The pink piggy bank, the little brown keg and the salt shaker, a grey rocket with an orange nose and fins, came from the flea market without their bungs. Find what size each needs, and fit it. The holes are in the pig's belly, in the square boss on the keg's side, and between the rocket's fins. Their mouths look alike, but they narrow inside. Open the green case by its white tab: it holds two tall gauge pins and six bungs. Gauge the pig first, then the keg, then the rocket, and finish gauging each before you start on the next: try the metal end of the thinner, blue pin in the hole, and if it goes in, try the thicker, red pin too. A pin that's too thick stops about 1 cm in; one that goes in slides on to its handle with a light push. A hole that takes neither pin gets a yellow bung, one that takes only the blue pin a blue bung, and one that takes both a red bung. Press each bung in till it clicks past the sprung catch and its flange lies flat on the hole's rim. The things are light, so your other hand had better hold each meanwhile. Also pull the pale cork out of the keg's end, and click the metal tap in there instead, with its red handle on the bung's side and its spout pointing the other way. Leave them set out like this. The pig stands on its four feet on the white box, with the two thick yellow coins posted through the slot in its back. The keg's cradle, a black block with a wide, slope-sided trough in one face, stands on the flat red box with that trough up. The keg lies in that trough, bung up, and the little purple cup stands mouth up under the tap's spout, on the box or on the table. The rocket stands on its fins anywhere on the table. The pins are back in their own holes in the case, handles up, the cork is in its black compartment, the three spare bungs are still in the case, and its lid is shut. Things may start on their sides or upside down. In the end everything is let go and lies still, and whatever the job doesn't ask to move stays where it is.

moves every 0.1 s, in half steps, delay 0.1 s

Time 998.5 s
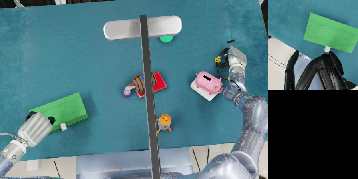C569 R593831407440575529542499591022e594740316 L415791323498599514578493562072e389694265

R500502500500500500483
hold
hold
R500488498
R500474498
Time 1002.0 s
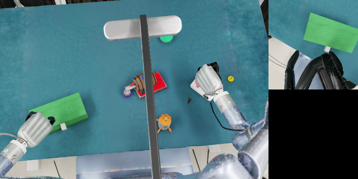C569 R576796377537573557420494560022e606719313 L415791323498599514578493562072e389694265

R490514499504492484490
R488514499501492486490
R488512499503494488490
R492510499503494490490e500512498
R496512500
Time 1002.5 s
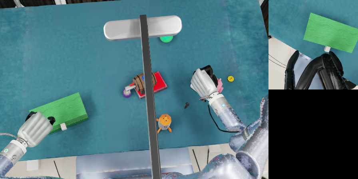C569 R573799376542567561417502555022e604723315 L415791323498599514578493562072e389694265

R500510502
R498510502
R498506502
hold
hold
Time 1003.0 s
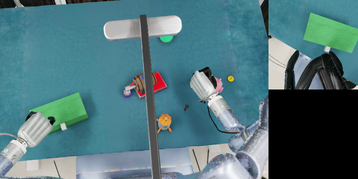C569 R573801376543566562416503554022e604725314 L415791323498599514578493562072e389694265

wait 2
R498504502
R498510504500502498490
R498508504
R500506502
R500506502
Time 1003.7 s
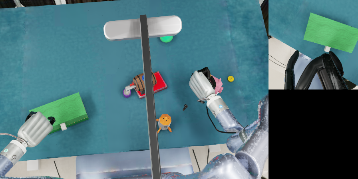C569 R572803377543566561417503555022e604726314 L415791323498599514578493562072e389694265

R502506502
R502506500
R502506500
R502508500
R502506500
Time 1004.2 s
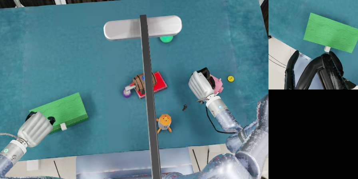C569 R572804377543566562417503555022e603728314 L415791323498599514578493562072e389694265

R502508500
R500500500
R500500500500500500490
hold
hold
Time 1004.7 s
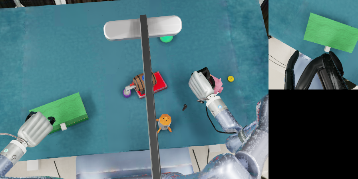C569 R572804377543565562417503555022e603728314 L415791323498599514578493562072e389694265

hold
hold
R500488500
R500476500
R502484502
R504498504
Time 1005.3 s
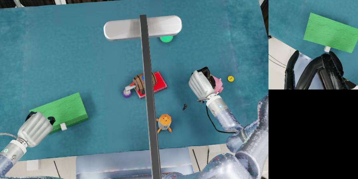C569 R572802377543566562417503555022e604726314 L415791323498599514578493562073e389694265

R502504502
R500506500
hold
hold
hold
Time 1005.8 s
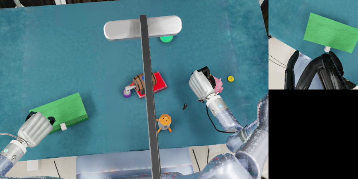C569 R572803377543565562417503555022e604727314 L415791323498599513578493562073e389694265

hold
R502500498
R503502494498500502490
R502504496
R502506498
R500506498
R498508498
R498508500
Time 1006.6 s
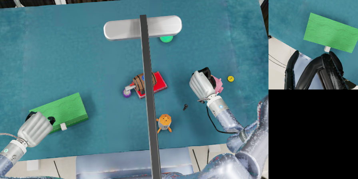C569 R573804377543566562417503555022e604727314 L415791323498599513578493562073e389694265

R498508498
R498508498
R500500500
R500500500500500500490
hold
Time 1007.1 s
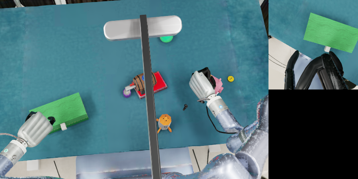C569 R573804377543566562417502555022e604728314 L415791323498599513578493562073e389694265

hold
hold
hold
R500488500
R500476500
R500482502
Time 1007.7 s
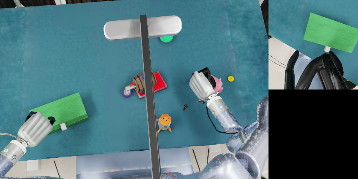C569 R573803377543566562417502555022e604728314 L415791323498599513578493562073e389694265

R500498502
R500504502
R502504502
hold
hold
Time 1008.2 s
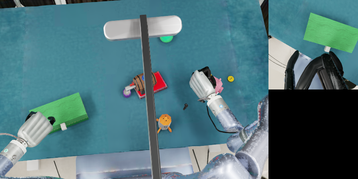C569 R573803377543566562417502555022e604727314 L415791323498599513578493562073e389694265

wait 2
R496500496
R495500493498500500490
R496504496
R500504500
R502506500
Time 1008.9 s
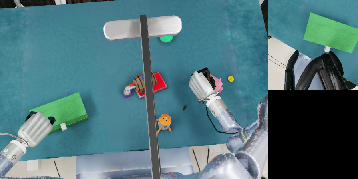C569 R572803376543566561417503555022e604727314 L415791323498599513578493562073e389694265

R500506500
R500506500
R500508498
R500508498
R500508500
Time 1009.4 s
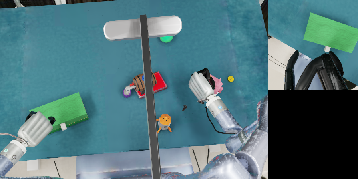C569 R572805376543566561417503555022e603728314 L415791323498599513578493562073e389694265

R500506500
R500506498
R500506498
R500506500
R500504500
